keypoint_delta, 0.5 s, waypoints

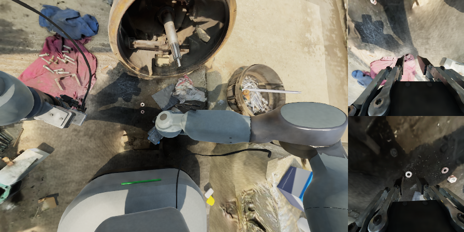R 93 736 -8, 0 100 0, -77 0 64, 36. L -249 571 42, -1 100 1, -42 0 -91, 35. Camera 759, 24 97 5, 97 -24 0

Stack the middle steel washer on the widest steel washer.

R509533509495499482488501488 L500500500498500496502500504
